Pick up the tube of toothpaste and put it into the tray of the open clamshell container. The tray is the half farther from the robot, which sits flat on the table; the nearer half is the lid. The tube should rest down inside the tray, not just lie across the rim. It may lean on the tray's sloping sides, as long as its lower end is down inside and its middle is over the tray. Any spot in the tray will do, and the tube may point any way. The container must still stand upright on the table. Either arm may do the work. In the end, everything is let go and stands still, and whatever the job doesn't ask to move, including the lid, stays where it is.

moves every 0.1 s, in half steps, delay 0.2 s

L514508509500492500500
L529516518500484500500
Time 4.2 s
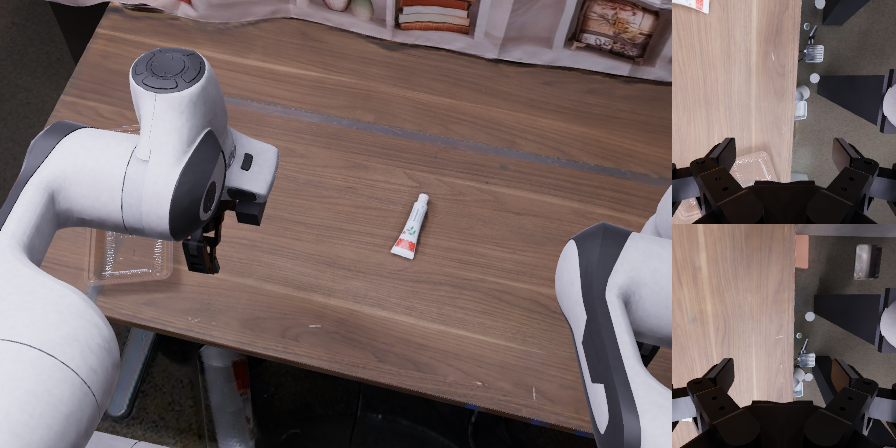C560 R588738346500600498476499403085e558653233 L463736377503600500480500402085e438652263

L556530536498474500495
L571538547498464500495
L588548560499456502492
L595552562500450502500
L599556565500450500493
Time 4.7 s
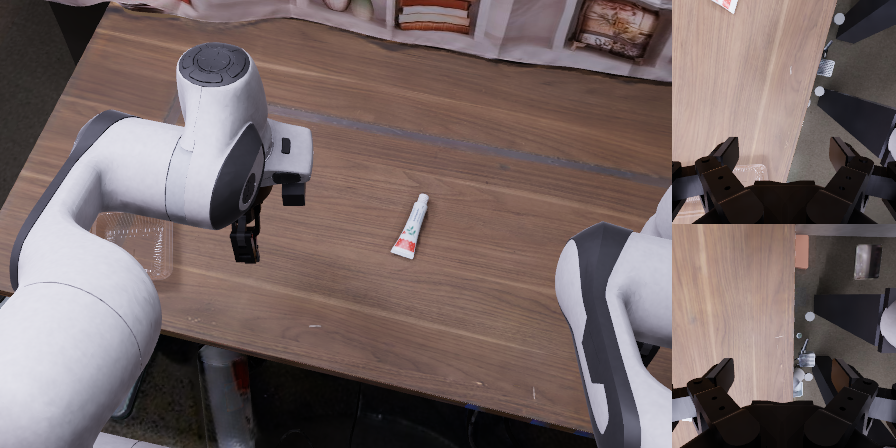C560 R588738346500600498476499403085e558653233 L477744386502600500509500400079e443648276

L595556566500450500500
L593558565498448500492
L593560565499450502500
L593562563499450502493
L591566563500448502500
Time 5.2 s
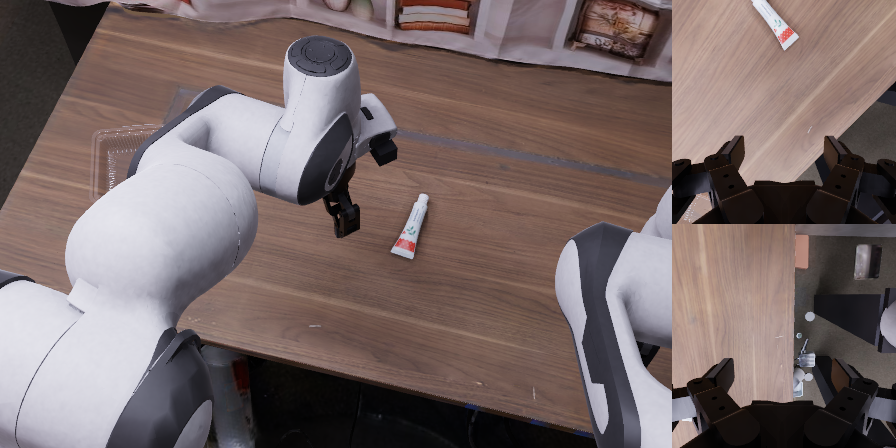C560 R588738346500600498476499403085e558653233 L502760402502600500554499416067e453647306

L586570562500450502492
L586574560499450502500
L571570549499456502500
L557566542500464502500
L535554525500472502500
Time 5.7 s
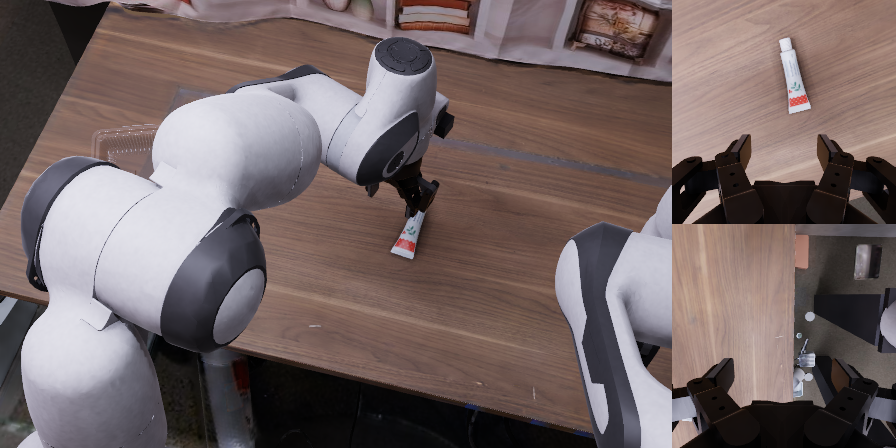C560 R588738346500600498476499403085e558653233 L525779416501600500586499449059e461656333

L521548518500480502500
L509532510500490502500
L504522507
L502508501
L500504502
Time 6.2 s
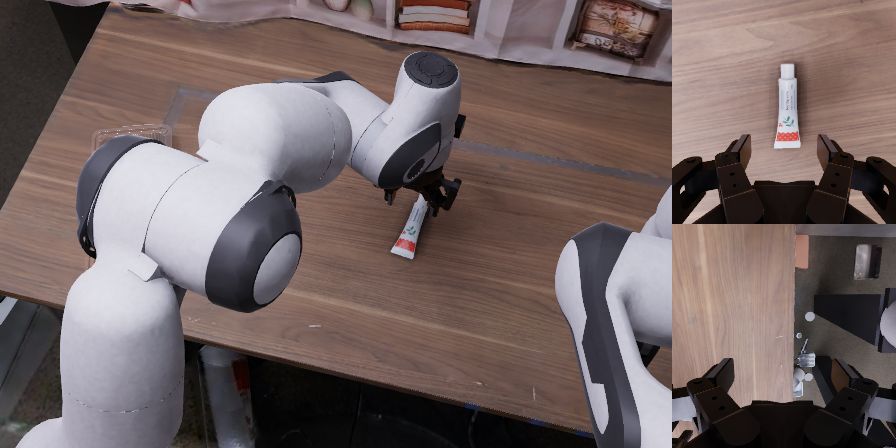C560 R588738346500600498476499403085e558653233 L530790420500600500593500463059e467664343

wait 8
L506512509
L512524518
L517548521500500500492
L515562519500498500492
L509560510502498500494
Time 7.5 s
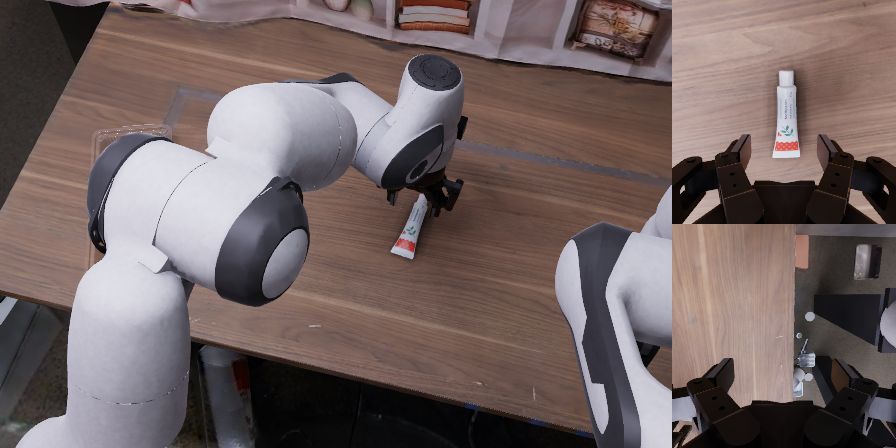C560 R588738346500600498476499403085e558653233 L532795423500600500593500463057e469668347

L504550507
L500534502
L500526502
L500518502
L500512500
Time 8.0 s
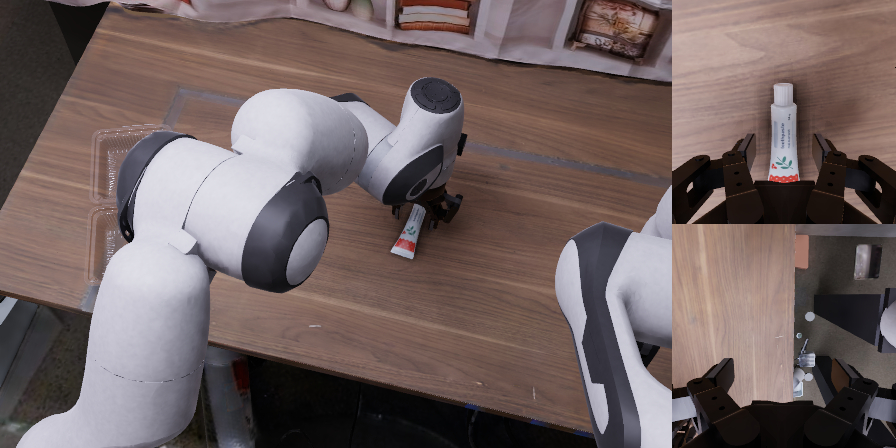C560 R588738346500600498476499403085e558653233 L533807424500600501593500464051e472674352

L500504500500500500460
L500502500500500500460
L500500502500500500460
L500500500500500500463
L500500500500500500472
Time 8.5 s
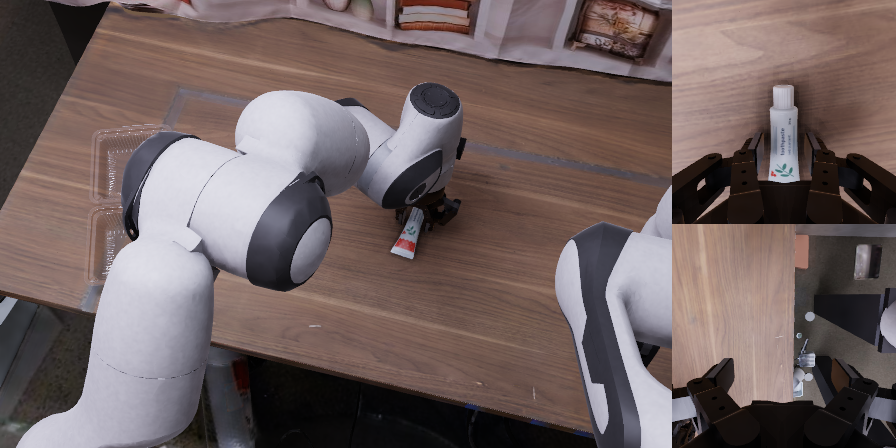C560 R588738346500600498476499403085e558653233 L533809425500600501593500464028e473676353

L500502500500500500472
L500500500500500500472
L498482500
L498464500
L480430503
L466412504
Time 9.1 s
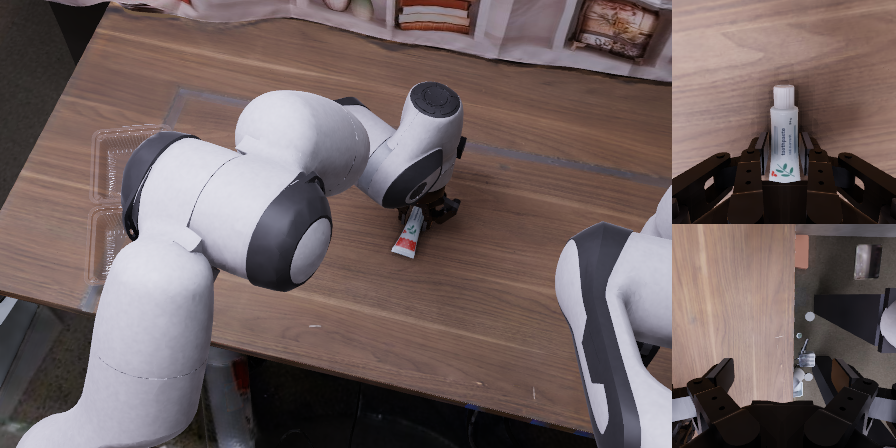C560 R588738346500600498476499403085e558653233 L533807425500600501593501464028e471674351

L429414512498502499490
L406428518
L386452520498506499490
L384464521498510499490
L384474521498510499490
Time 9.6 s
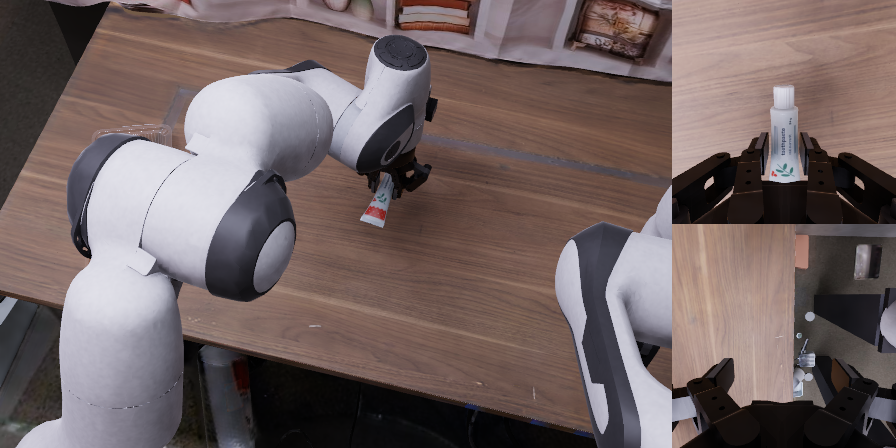C560 R588738346500600498476499403085e558653233 L513787430499600501592501462028e462663344

L383480525500510498490
L381484526500510500490
L383488525500510498490
L383494525500508498490
L378496524500508498490
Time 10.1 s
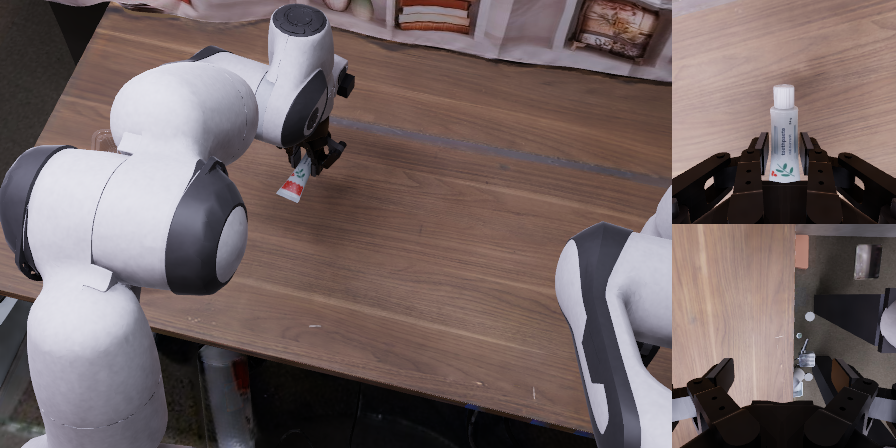C560 R588738346500600498476499403085e558653233 L481783438499600501588501453028e452659341

L381498526500510500490
L383500527500510498490
L384504529500510498490
L382508530498510499490
L382510532500508498490
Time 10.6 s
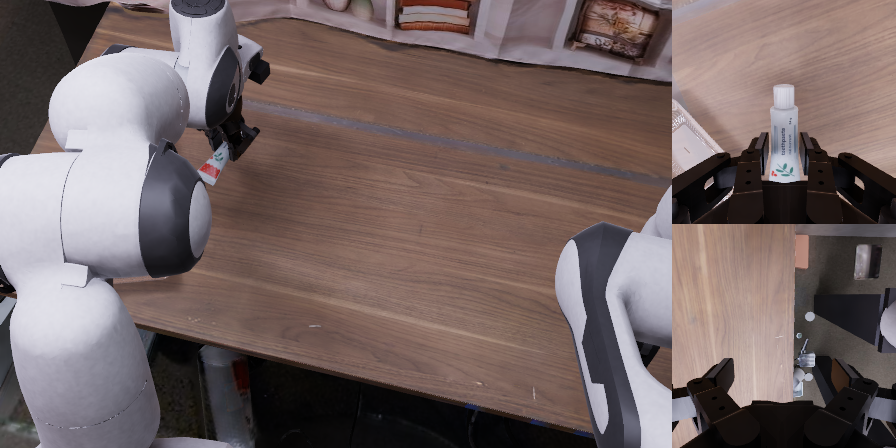C560 R588738346500600498476499403085e558653233 L448783445499600501584501446028e443660343

L384512531500508498490
L399516526500508498490
L415516522500508498490
L443514519500506498490
L454514515
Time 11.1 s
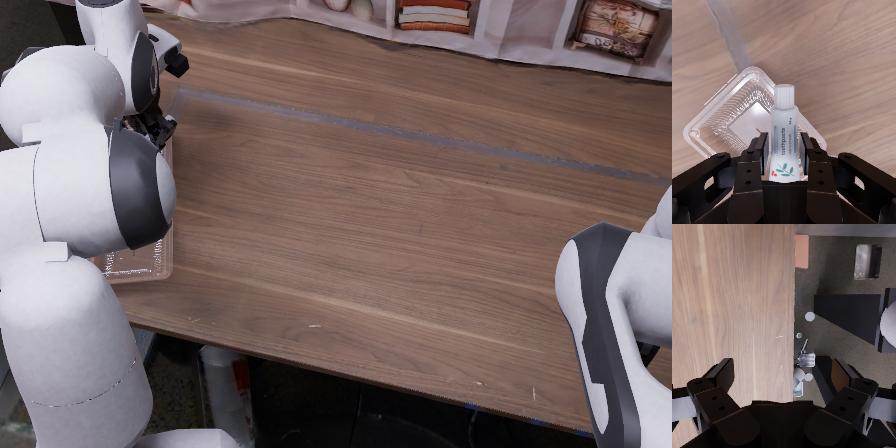C560 R588738346500600498476499403085e558653233 L419787452499600500580501440028e435665349

L475514508
L489514505
L499506502
hold
hold
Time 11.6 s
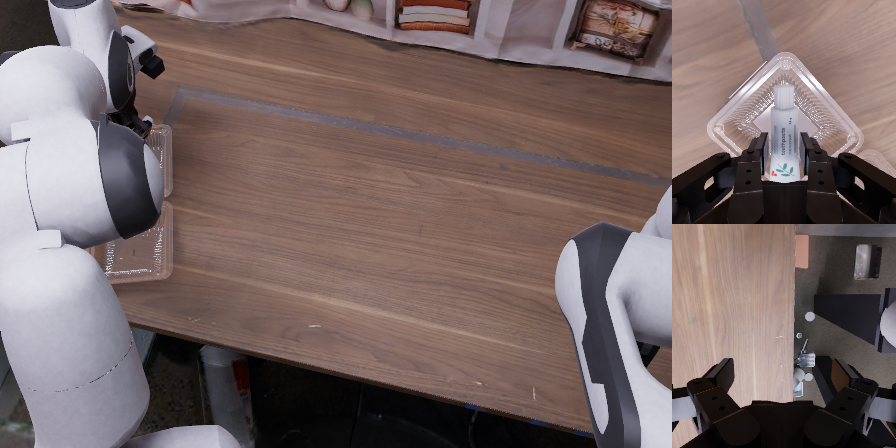C560 R588738346500600498476499403085e558653233 L412790453499600500580500439028e431669352

hold
hold
hold
hold
hold
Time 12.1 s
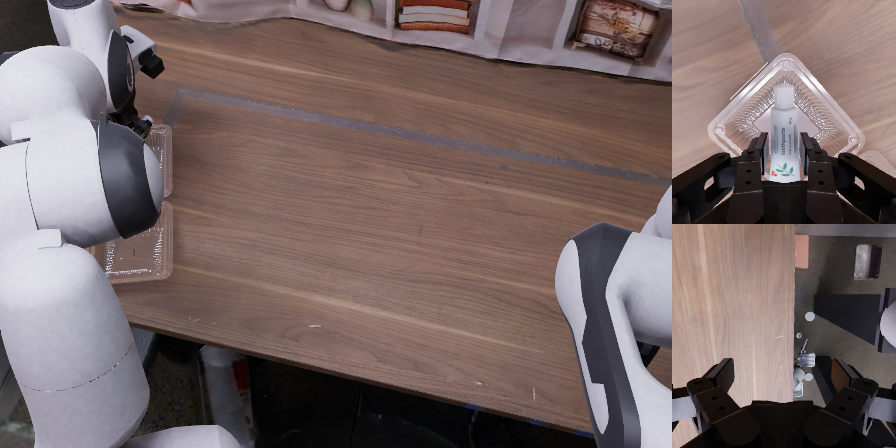C560 R588738346500600498476499403085e558653233 L412790454500600500580500439028e431670353

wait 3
L501522496
L504544493
L503566495
L502570501
L499552504
L499538504
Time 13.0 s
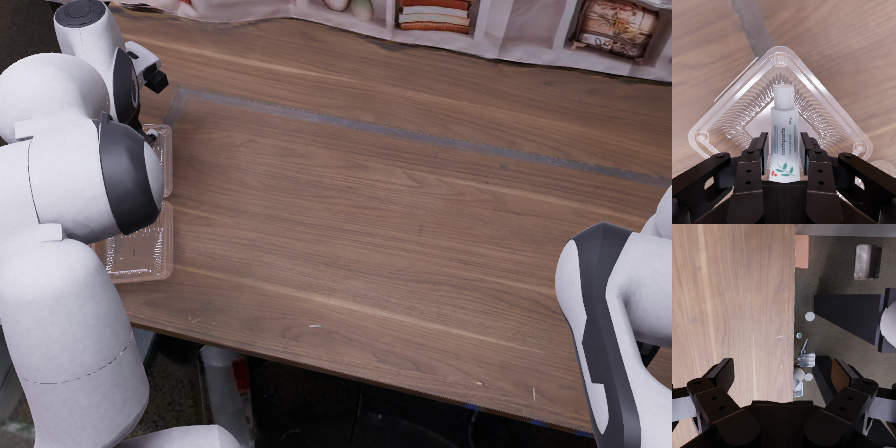C560 R588738346500600498476499403085e558653233 L413801452501600500580499439028e431673355

L497522503
L499516502
L499508502
L499502502
hold
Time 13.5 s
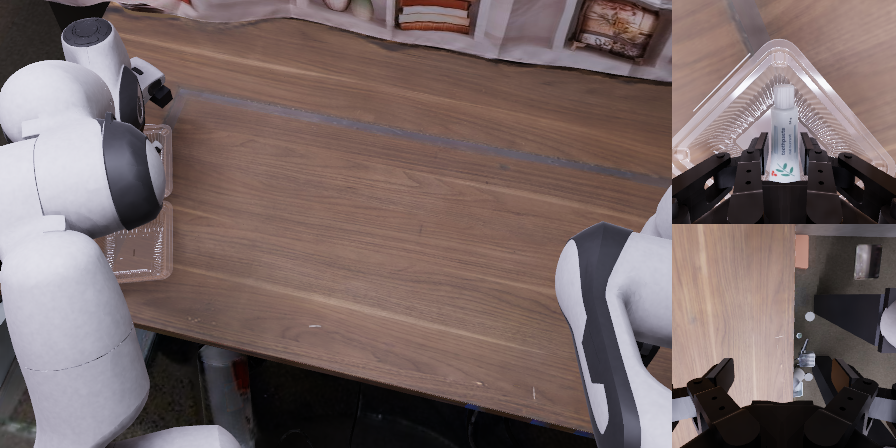C560 R588738346500600498476499403085e558653233 L413807452501600500580499439028e430676358

hold
hold
L500500500500500500522
L498500500500500498522
L498498500500500498522
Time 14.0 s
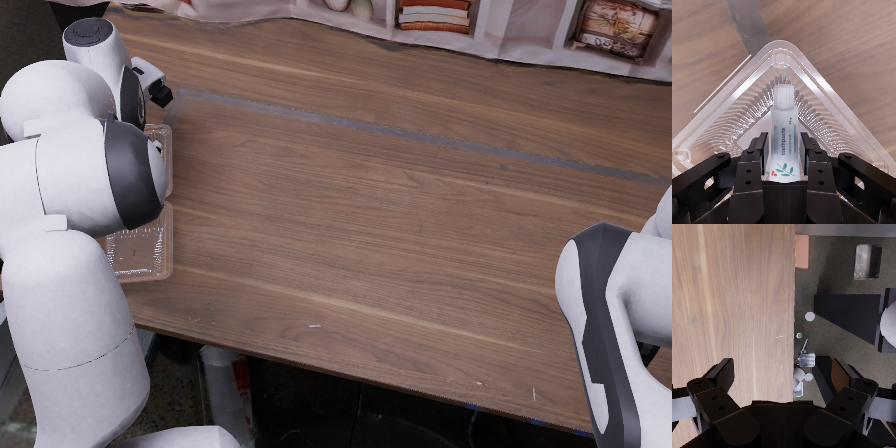C560 R588738346500600498476499403085e558653233 L413807452500600500580500439028e430676358

L500494500500500498514
L502474500
L502454500
L501424498
L501414496
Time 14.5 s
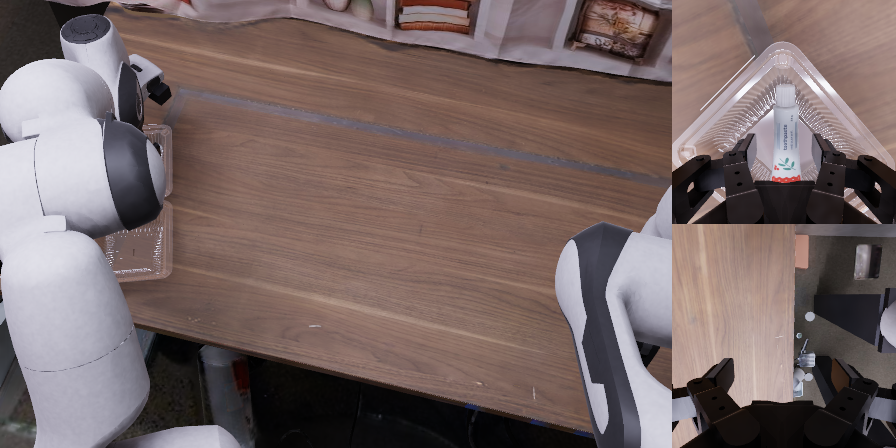C560 R588738346500600498476499403085e558653233 L412803453500600500580500439050e430674356

L503416495500500500518
L503422495500500500518
L503444495500500498532
L501460498500500498522
L500486498500500498514
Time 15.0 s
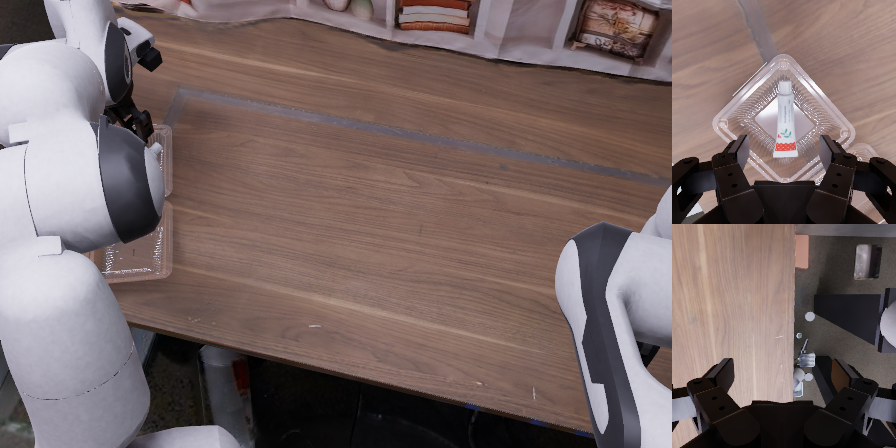C560 R588738346500600498476499403085e558653233 L412782453500600500580500440071e432666349

hold
hold
hold
hold
hold
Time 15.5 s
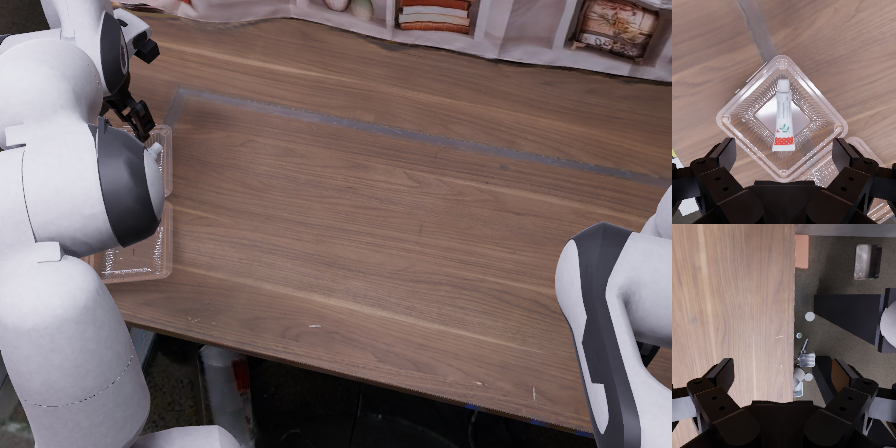C560 R588738346500600498476499403085e558653233 L412780453501600500580499440085e433665348

hold
hold
hold
hold
hold
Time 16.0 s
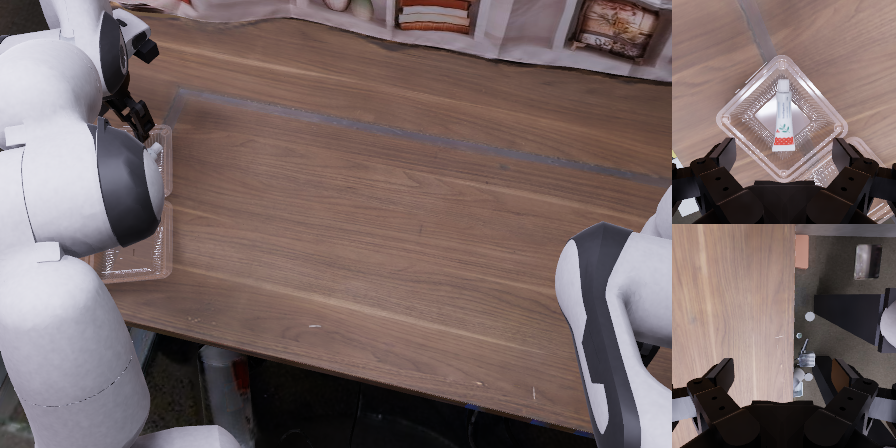C560 R588738346500600498476499403085e558653233 L412780453501600500580499440085e433665348

hold
hold
hold
hold
hold
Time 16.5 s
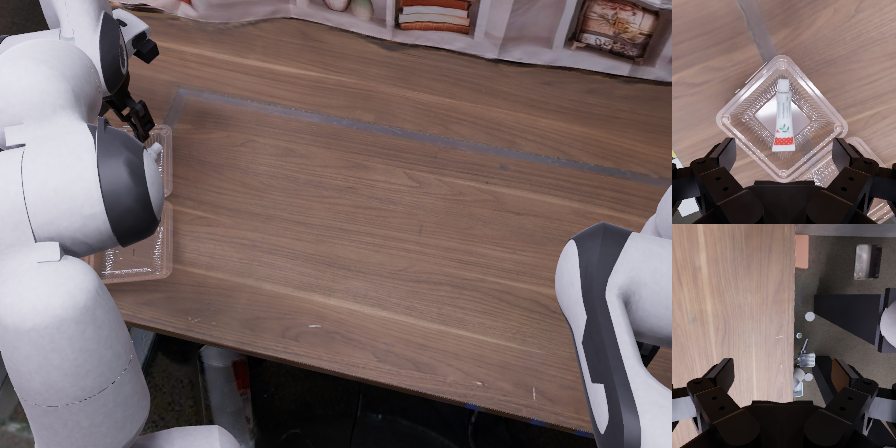C560 R588738346500600498476499403085e558653233 L412780453501600500580499440085e433665348

done
